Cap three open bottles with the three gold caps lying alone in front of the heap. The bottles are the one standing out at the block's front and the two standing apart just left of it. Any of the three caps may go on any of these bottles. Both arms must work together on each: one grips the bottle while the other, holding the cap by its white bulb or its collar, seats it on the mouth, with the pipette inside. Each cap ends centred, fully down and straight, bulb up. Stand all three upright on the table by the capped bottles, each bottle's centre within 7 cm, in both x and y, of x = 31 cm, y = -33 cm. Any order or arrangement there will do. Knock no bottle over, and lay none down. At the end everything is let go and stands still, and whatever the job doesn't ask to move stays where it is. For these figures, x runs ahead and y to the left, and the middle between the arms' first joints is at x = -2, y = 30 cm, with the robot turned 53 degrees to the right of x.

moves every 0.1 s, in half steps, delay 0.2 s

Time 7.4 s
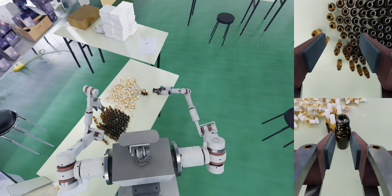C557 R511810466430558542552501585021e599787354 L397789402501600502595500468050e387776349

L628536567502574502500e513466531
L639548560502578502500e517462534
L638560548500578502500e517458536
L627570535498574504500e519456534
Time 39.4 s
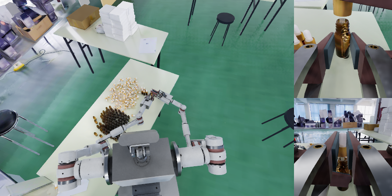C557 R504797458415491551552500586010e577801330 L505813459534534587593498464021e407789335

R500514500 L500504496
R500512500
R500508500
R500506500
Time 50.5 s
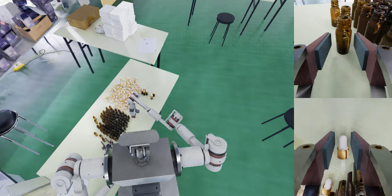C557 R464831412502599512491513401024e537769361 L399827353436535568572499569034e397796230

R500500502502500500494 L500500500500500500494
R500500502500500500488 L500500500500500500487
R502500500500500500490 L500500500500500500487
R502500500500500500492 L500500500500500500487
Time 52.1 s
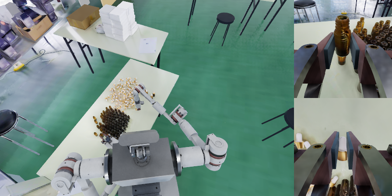C557 R476817423501599512530511405011e545763370 L401803358424534555558499582021e418798240

R503496506e494500495 L503496506e493512527
Re491504493 L502498504
L500498500
hold
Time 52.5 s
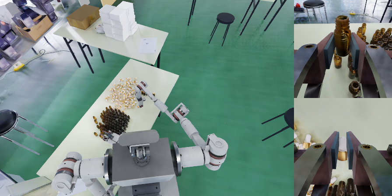C557 R478814426501599513538512408011e547761372 L402801360420535549552499585021e426800248

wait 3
R500500500501454494500
R500500500499408488500
R502500502499400486500
R502498504499400488500
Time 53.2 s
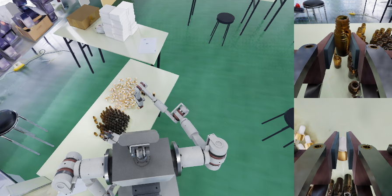C557 R477815425501599511562508422011e547761373 L402800360420535549552499585021e426800248

R504500504499402488500e507496507
R504500502501402488500e506500503
R500498500499400488500
R502500500499400488500
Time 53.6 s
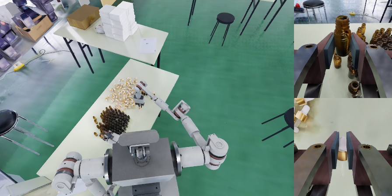C557 R478815425501599511600499501011e551758376 L402800360420535549552499585021e426800248

R507492511510444501500
R514486518517486514500e548548487
R518482520520492518500e557562476
R516482518522490522500
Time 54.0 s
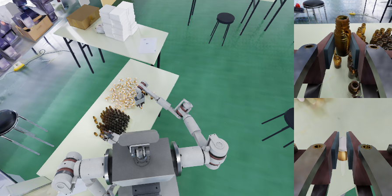C557 R479813427495598518588496546011e558760377 L402800360420535549552499585021e426800248

R520480520522488524500
R522480520522490524500
R522482520524490522500e563560456
R522482520524490522500e559558450
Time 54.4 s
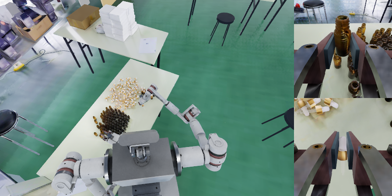C557 R482808432475591533584503554011e573772371 L402800360420535549552499585021e426800248

R519482516522492522500
R524480519522490522500
R524480519522490522500
R526484521522492522500
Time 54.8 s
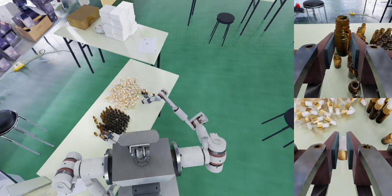C557 R485803436456577546578507562011e588782362 L402800360420535549552499585021e426800248

R522482520522490522500
R524484519522490520500
R524484519522490522500
R524484519522490522500
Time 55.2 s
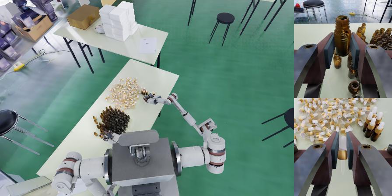C557 R488798440441561553572509569011e601787354 L402800360420535549552499585021e426800248

R524484521522490522500
R522484520522490522500
R524486519522492520500
R524484519522492522500
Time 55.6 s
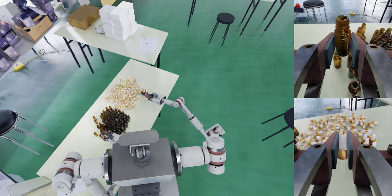C557 R491792444427538556563507577011e613789345 L402800360420535549552499585021e426800248

R522484520520490522500
R518490518518490518500e502508484
R513496511511494513500
R511492511509496515500
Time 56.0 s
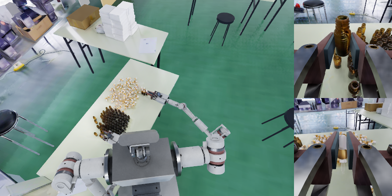C557 R496786449417512554554501584011e620789340 L402800360420535549552499585021e426800248

R513484513515494516500
R507492509507496511500
hold
hold
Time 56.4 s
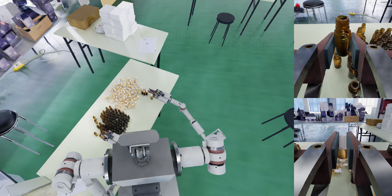C557 R498785451414501552552500586011e614794335 L402800360420535549552499585021e426800249

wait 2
L509504515500504500500e497502506
L535510554500518500500e491510525
L570518604500534498500e485518549
L604522643502548498500e481522572
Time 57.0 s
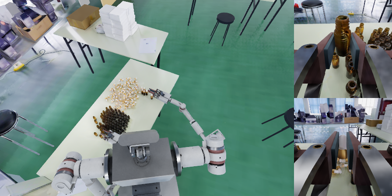C557 R498785451414500552552500586011e612795335 L406802365424535554557499582021e425801253

L636522668502558500500e475524592
L661524679502564500500e473520612
L677520677502568500500e468514623
L683518663502570502500e465506631
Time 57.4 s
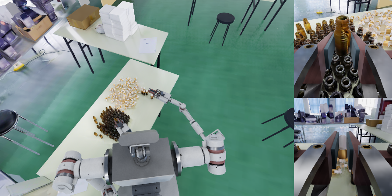C557 R499785451414500552552500586011e612795335 L431807396449536578583497555021e421804267

L678516647504566504500e465496633
L662514629502560504500e467484633
L640508610502556502500e467476625
L611500594502548502500e467470613
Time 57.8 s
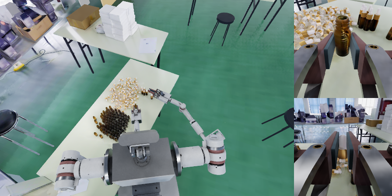C557 R499785451414500552552500586011e612795335 L477814432501536593600498499021e413804297

L583498577502538502500e472466600
L560492562502528500500e476468580
L538492546502520500500e482474559
L519492526502512500500e489484533
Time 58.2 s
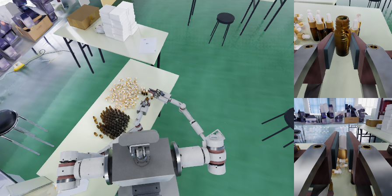C557 R499785451414500552552500586011e612795335 L496814447528535589596498471021e408799317

L503498510e495494512
hold
hold
hold
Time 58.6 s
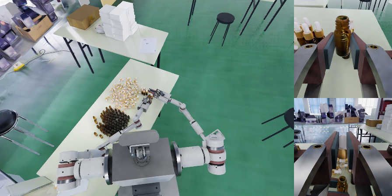C557 R499785451414500552552500586011e612795335 L500813452535534587593499463021e405796324

hold
R498512500e494504495
R498532500e485510488
R500534500e483510488
R500516500e491506493
hold
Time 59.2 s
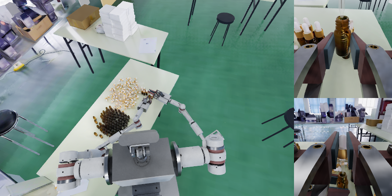C557 R498789451414500551551500586011e610796334 L500813452535534587593499463021e405796324

hold
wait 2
R500512500e494502497
R500530500e485508490
R500534500e483508490
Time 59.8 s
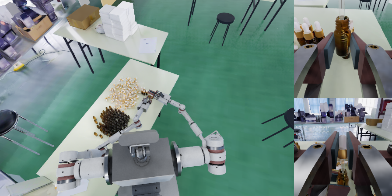C557 R498791451414500552552500586011e609797333 L500813452535534587593499463021e405796324

R500518500e492504495
hold
hold
hold
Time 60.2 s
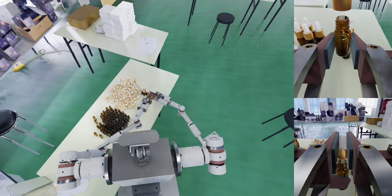C557 R498795451414500552552500586011e607798332 L500813452535534587593499463021e405796324

hold
R500506500
R500512500
R500518500
R500520500
R498516500 Le513506487
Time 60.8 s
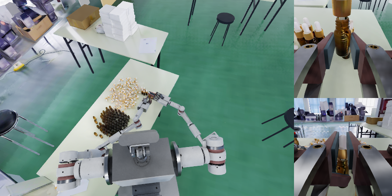C557 R498797451414500552552500586011e606798331 L500813452535534587593499463021e406796324

R500512500 Le513506487
R500510500
R500508500
R500504500498500500514
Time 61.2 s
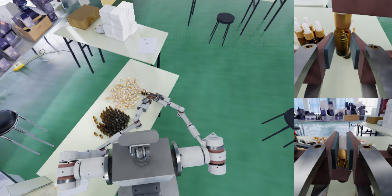C557 R498800451414500552552500586011e605799330 L499813452535534587593499463021e406797323

R500502500498500500513
R500500500500500500509
hold
hold
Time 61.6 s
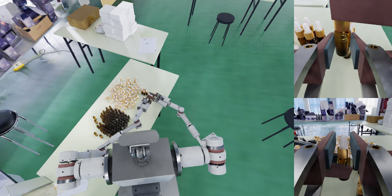C557 R498801451414500551551501586021e604799330 L499813452535534587593499463021e406797323

hold
R504498496 L500508500
R511496493 L500518500
R515494491 L500524498
R515494491 L500528500
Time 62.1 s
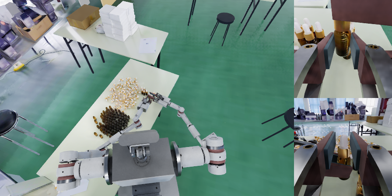C557 R499801450414500551551501586022e605799330 L499814453535534587593500463021e407797322

R515494493 L500528500
R513494493 L500526500
R509498495 L500528500
L500528500
